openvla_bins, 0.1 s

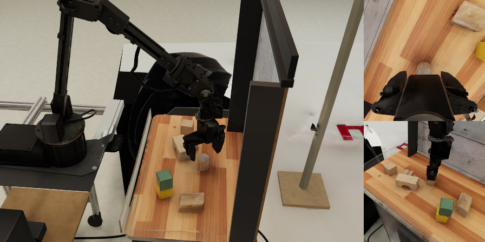R 49 65 831, 1 79 61, -91 25 -32, 56. Camera 613, 1 -79 -61

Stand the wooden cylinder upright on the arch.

128 128 128 128 128 128 255
